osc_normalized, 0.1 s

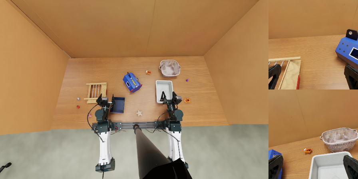R 240 -243 205, 100 4 2, 5 -96 -26, 93. L 243 251 171, 99 -4 -9, -4 -100 -7, 93. Camera 19 35 896, 35 -1 -94, -2 -100 0

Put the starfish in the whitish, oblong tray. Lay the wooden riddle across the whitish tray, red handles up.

[-0.029, 0.046, -0.018, 0.005, 0.101, -0.023, -0.63, 0.020, 0.059, -0.016, -0.004, 0.088, 0.003, -0.65]
